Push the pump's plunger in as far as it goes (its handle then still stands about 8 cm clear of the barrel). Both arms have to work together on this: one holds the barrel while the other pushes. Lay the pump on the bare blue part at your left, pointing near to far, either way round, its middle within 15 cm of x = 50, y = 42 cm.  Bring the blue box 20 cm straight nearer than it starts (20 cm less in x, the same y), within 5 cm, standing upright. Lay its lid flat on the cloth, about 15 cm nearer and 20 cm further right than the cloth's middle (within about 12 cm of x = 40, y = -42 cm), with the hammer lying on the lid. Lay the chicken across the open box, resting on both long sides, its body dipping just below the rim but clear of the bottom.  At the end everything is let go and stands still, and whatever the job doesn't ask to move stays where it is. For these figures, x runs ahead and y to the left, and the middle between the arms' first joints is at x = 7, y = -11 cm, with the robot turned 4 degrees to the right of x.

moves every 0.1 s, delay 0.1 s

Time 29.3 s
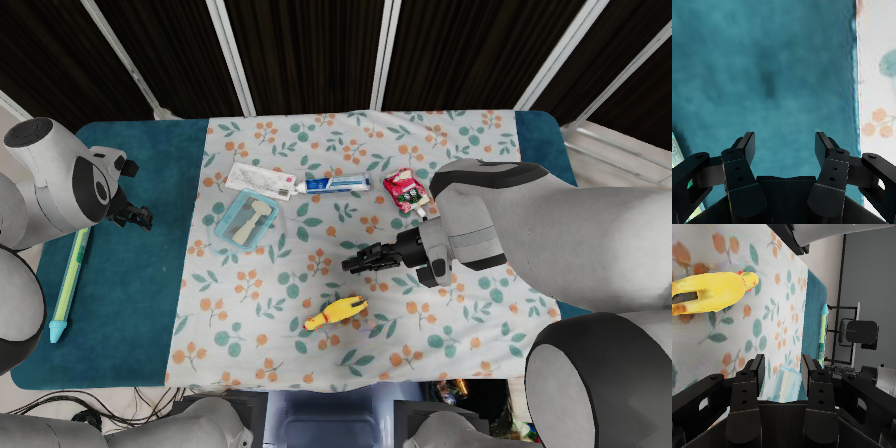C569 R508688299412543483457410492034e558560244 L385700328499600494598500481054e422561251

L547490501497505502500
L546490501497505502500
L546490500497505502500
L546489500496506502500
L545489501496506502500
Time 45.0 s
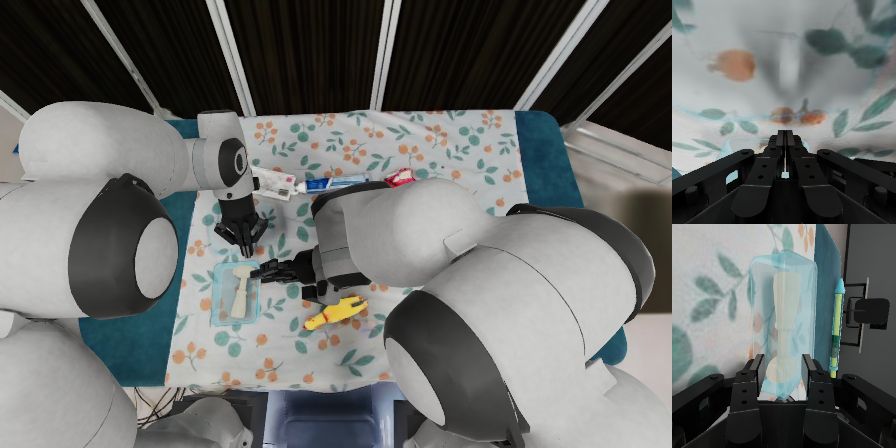C569 R456708299411545494456410497034e536574260 L447713315507579439600499510001e437574273

R500500501500500501466
R500500501500500501467
R500500501500500500483
hold
hold
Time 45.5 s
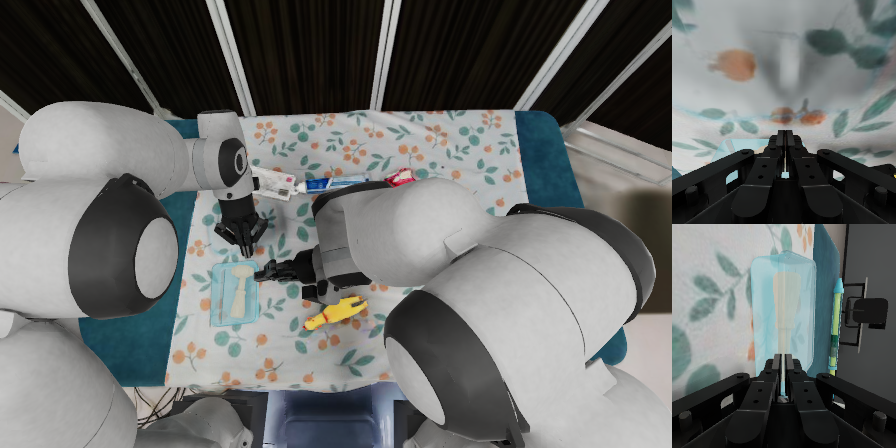C569 R455708299410544494456410497003e536574260 L447713315507579439599500510001e437574273

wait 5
L500499495
L500499491
R500501504 L500499487
R501501508 L501499483
R502500512 L501499482
R503500516 L502498481
R503497515502500500497 L502498483
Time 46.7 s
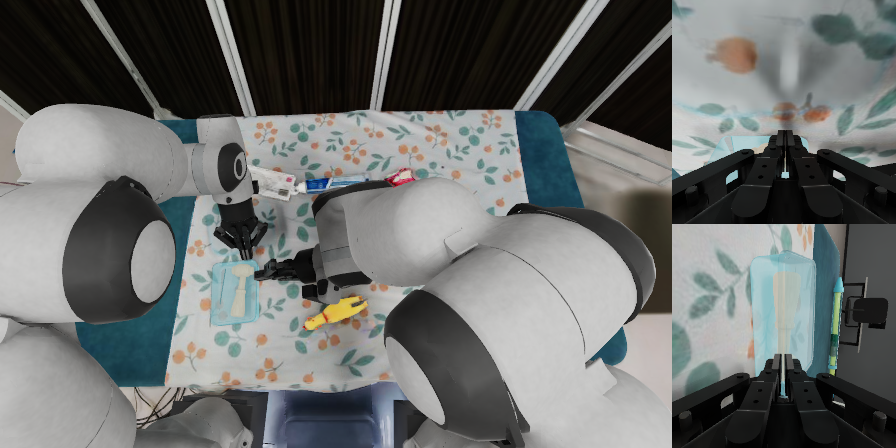C569 R456708300410544494456410497003e536574260 L447714313506579439599500510001e437573272

R503494514504500500497 L502498483
R503491514507500501497 L502498483
R503488514509500501497 L502498483497500500499
R503485514510500501497 L502499483496500500499
R503482513511501501497 L502499483496500500499
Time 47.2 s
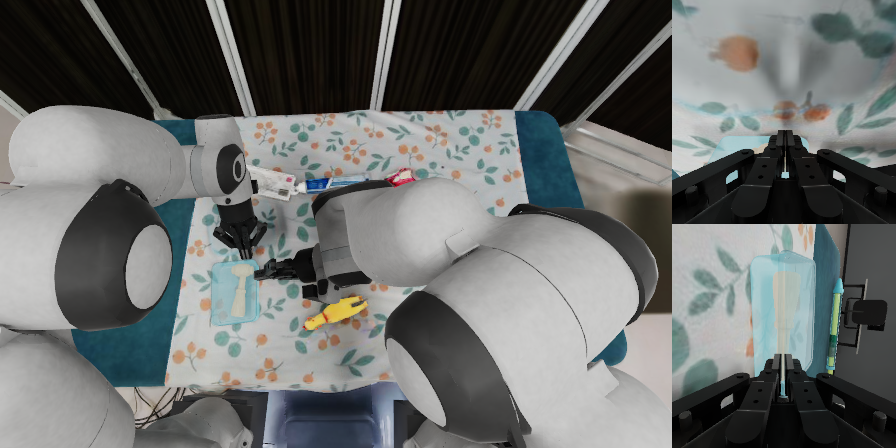C569 R456707300410544494456410494003e536573259 L447713313506581441599500510001e437572270

R503480513512502501497 L502500482496500500499
R503479513512503501497 L502500482496500500499
R503479513512503501497 L502500482496500500499
R503480513512503500497 L502500482496500500499
R504482513511503500497 L502500482496500500499
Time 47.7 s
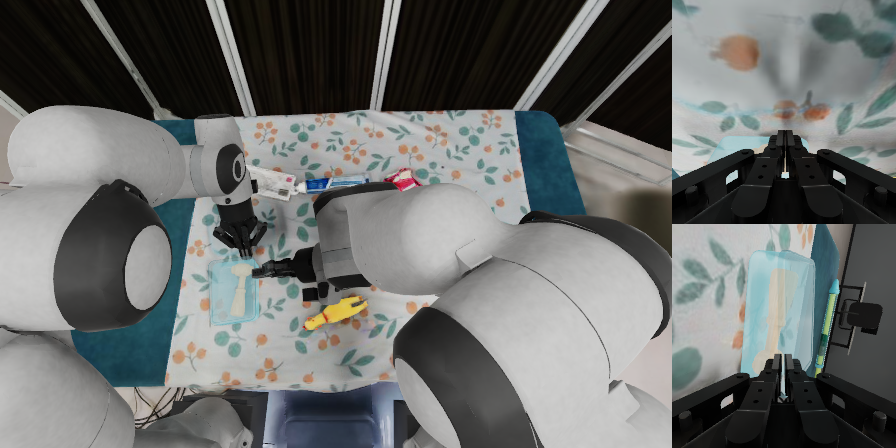C569 R455703300410543498458411484003e537570256 L447713313506581441599500511001e437572270

R505484512511503500497 L502500483496500500499
R506488512509503499497 L502500483496500500499
R506489512507503499497 L502500483496500500499
R505489512505503499497 L502500483496501500499
R504491508503502499497 L503499487497501500499
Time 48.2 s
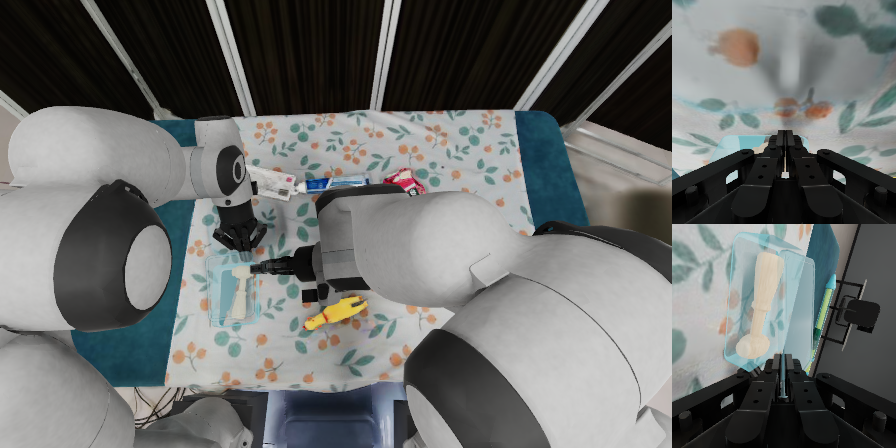C569 R455698301409542503459412477003e538568252 L447714311506580440599500511001e437572270

R503491504 L503498493
R503491502 L502496498
R503492501 L501496501
R503494500 L500497502
R504496499 L500499502
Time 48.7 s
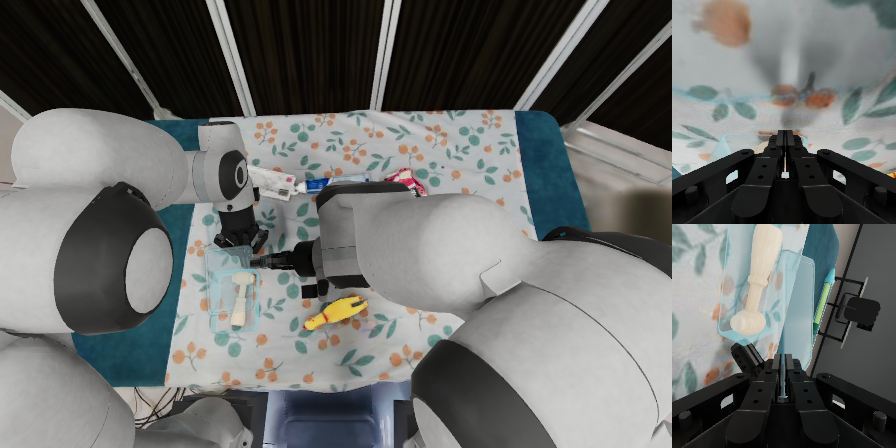C569 R455695304409542504459412475003e539566251 L447713308506579438600500510001e438572270

R504498498
R504499497
R503499498
R502499498
hold
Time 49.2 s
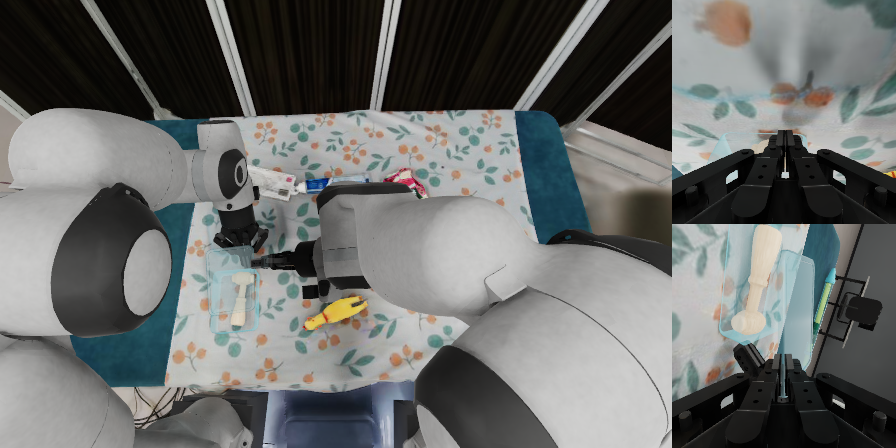C569 R456695303410543505458413476003e539566250 L447713308506579439600500510001e438571269

hold
hold
hold
hold
hold
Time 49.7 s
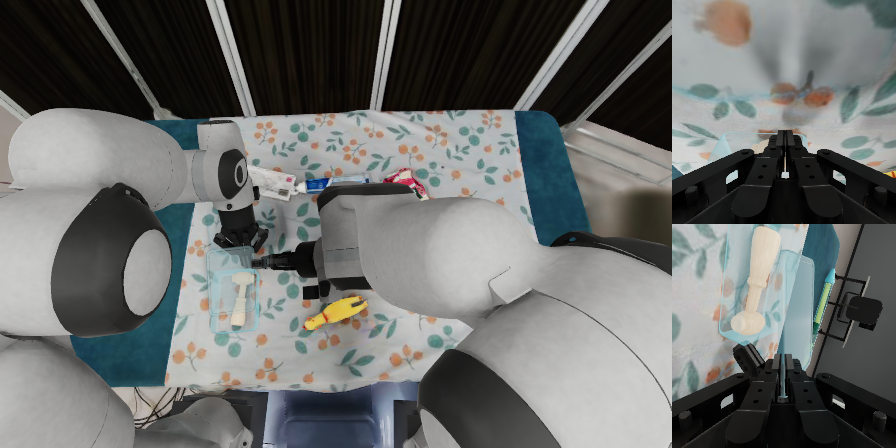C569 R456694303410543505457413476003e540565249 L447713308506579438600500510001e438571269

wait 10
L499500502
L500500502
hold
hold
hold
R504506496496500500497
R509511491491500499497
R513516486487500499497
R517520482485499499497
R517523481483497499497
